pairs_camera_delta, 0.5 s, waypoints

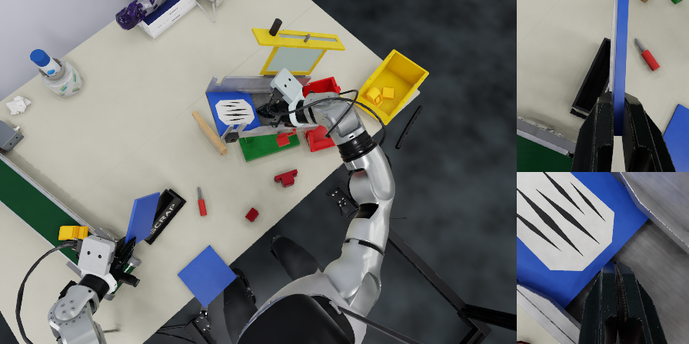R 5 -140 725, -81 -13 57, 46 -74 49, 0. L -258 138 641, 24 -55 80, 96 28 -10, 6. Camera 823, 0 -26 -96

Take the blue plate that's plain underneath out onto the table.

R: position x=-31 y=+5 z=-18 rotation rx=+2.9 ry=-1.9 rz=-5.0 | L: position x=+9 y=+35 z=-24 rotation rx=+14.5 ry=+9.8 rz=-16.2 grip=-6
